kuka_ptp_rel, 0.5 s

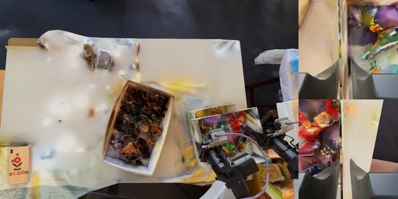R joints -20 110 93 -41 -27 -35, 451 -335 145, 60 26 -76, 39 -92 0, 17. L joints -51 124 115 -67 -39 -67, 355 -73 139, 60 25 -76, 37 -93 -1, 17. Camera 385 284 863, 15 -14 -98, 20 -97 17

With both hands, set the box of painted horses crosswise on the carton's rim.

R: PTP_REL {A1 0.64, A2 -0.97, A3 4.92, A4 -3.94, A5 -0.39, A6 0.59}
R: GRIP(0.0)
L: PTP_REL {A1 0.57, A2 -0.53, A3 5.42, A4 -4.42, A5 -0.98, A6 0.31}
L: GRIP(0.0)
